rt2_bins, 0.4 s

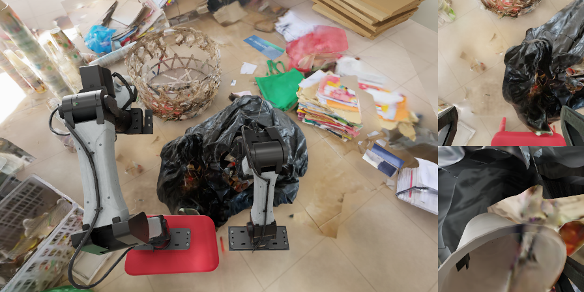R 402 -142 200, 79 -1 -62, -35 -83 -43, 77. L 275 219 559, 48 2 -88, 2 -100 -1, 98. Camera -110 -32 1089, 51 0 -86, -1 -100 0

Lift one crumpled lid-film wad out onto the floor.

0 114 128 165 107 120 97 68 128 128 128 128 128 128 0
